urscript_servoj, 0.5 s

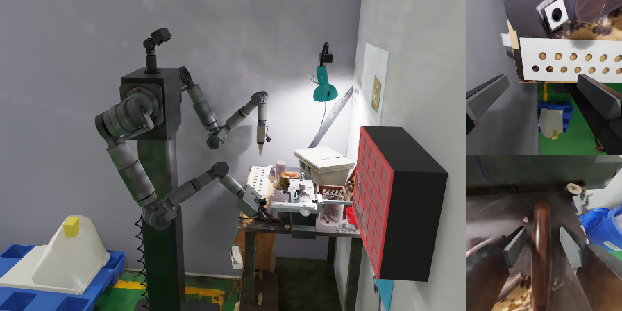R joints 114 -91 -124 -91 -17 73 40, 508 -147 18, 74 -6 -67, -8 -100 -1, 39. L joints -116 -87 106 -110 -13 135 -22, 449 422 120, -1 1 -100, 0 -100 -1, 80. Camera 516 -1714 871, -10 93 -34, 99 10 0
servoj([1.9889, -1.5842, -2.1601, -1.5873, -0.2989, 1.2824, 0.6995]) # right
rq_move(131) # right
servoj([-2.0172, -1.5162, 1.8466, -1.9265, -0.2234, 2.3519, -0.3787]) # left
rq_move(0) # left

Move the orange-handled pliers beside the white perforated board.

servoj([1.9869, -1.5838, -2.1581, -1.6155, -0.2955, 1.3058, 0.6890]) # right
rq_move(134) # right
